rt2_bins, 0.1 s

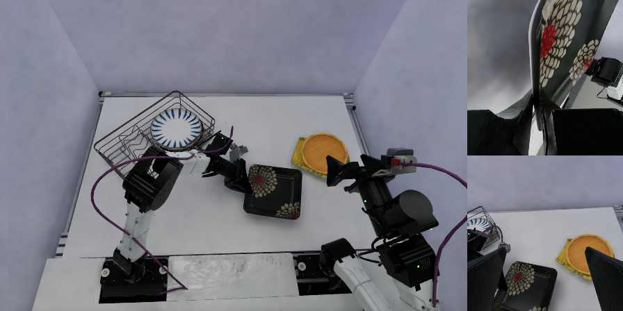R 186 -278 387, 99 12 3, 12 -98 -16, 92. L 257 -65 51, -19 -81 -55, -12 -54 84, 7. Camera -154 27 963, 52 -4 -85, -3 -100 2

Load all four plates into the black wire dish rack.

0 128 128 128 128 128 128 0 128 128 128 128 128 128 255
